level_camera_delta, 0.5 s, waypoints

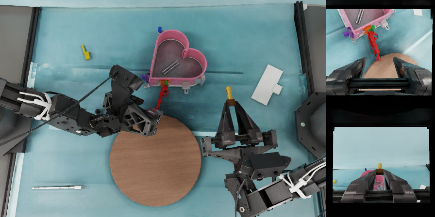R 173 592 174, -12 -6 99, 99 7 12, 17. L -3 731 211, 61 68 39, 75 -34 -57, 64. Camera 815, 4 96 27, 100 -4 0

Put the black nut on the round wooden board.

R469525522456503497483 L512525490563465506501
